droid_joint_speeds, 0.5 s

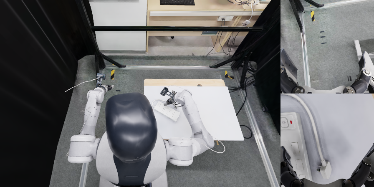R joints -71 -41 69 -96 -45 -34 68, 477 -280 55, 39 30 -87, 79 -60 14, 126. L joints 79 -76 -85 -104 73 0 -61, 557 250 161, 80 -11 -60, -14 -99 -1, 126. Camera -107 -48 1214, 48 1 -88, 1 -100 -1

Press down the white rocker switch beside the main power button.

[0.04, 0.20, 0.04, -0.14, 0.26, 0.05, 0.11, 0.00, 0.00, 0.00, 0.00, 0.00, 0.00, 0.00, 0.00, 0.00]
